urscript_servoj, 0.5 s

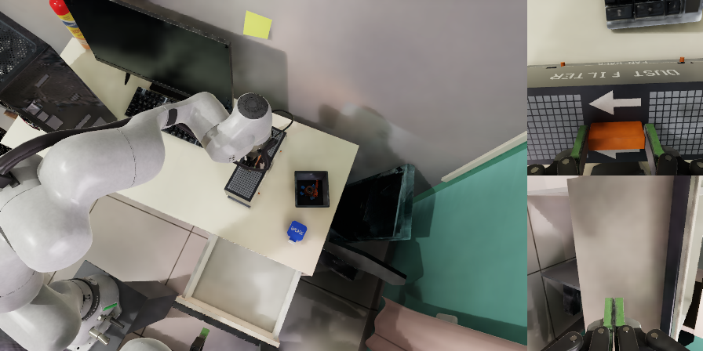R joints 80 45 28 -149 -89 106 104, 53 -39 -72, 82 8 -57, 57 6 82, 0. L joints -6 29 -18 -104 10 131 -117, 605 62 130, 0 -1 -100, 100 2 0, 50. Camera 294 -122 1147, 26 13 -96, 47 -88 1
servoj([1.3950, 0.7767, 0.4822, -2.5981, -1.5487, 1.8581, 1.8143]) # right
rq_move(255) # right
servoj([-0.0993, 0.5018, -0.3063, -1.8067, 0.1791, 2.2795, -2.0433]) # left
rq_move(105) # left

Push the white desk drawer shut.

servoj([1.3585, 0.7525, 0.4364, -2.6196, -1.6113, 1.8866, 1.8012]) # right
servoj([-0.1040, 0.5227, -0.3024, -1.8068, 0.1862, 2.2970, -2.0495]) # left
rq_move(223) # left
